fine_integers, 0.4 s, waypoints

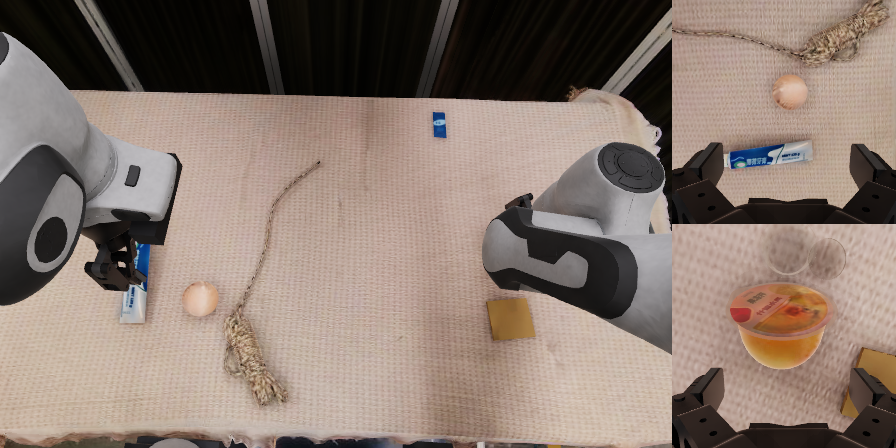R 418 -329 89, 5 -4 -100, -92 -39 -3, 85. L 322 243 294, -3 1 -100, -100 1 3, 85. Camera 149 -9 841, 37 2 -93, 6 -100 1
41797,-32925,8900,26138,-17290,913,8465,32189,24305,29370,21951,-22274,-439,8493

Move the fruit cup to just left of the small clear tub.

43079,-34696,3818,26042,-17377,1063,8455,32186,24306,29367,21950,-22273,-440,8495
